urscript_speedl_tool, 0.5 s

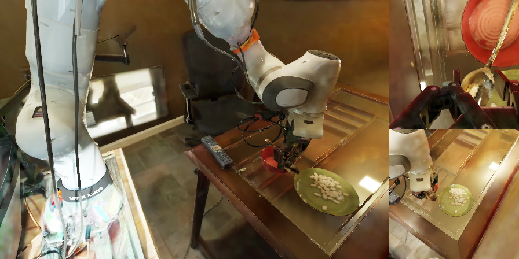R 279 492 473, -2 100 1, 87 1 49, 42. Camera 577, -2 59 81, 100 3 0

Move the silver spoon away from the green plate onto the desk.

speedl(in_tool([0.120, 0.007, 0.000, -0.01, -0.01, 0.30]), a=5)
rq_move(156)
